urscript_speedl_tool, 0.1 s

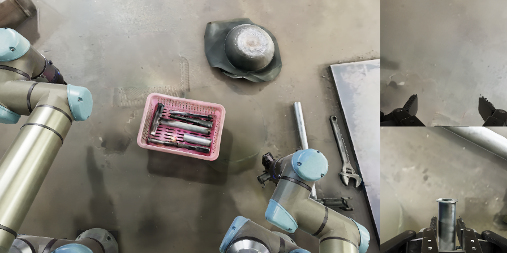R 277 927 62, -1 100 -1, 48 0 -88, 31. L -390 822 303, 0 100 0, -41 0 91, 88. Camera 973, 0 97 24, 100 0 0

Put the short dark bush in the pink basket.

speedl(in_tool([-0.079, -0.088, -0.166, 0.02, -0.02, 0.50]), a=5) # right
rq_move(254) # right
speedl(in_tool([0.000, 0.000, 0.000, 0.00, 0.00, 0.00]), a=5) # left
rq_move(0) # left
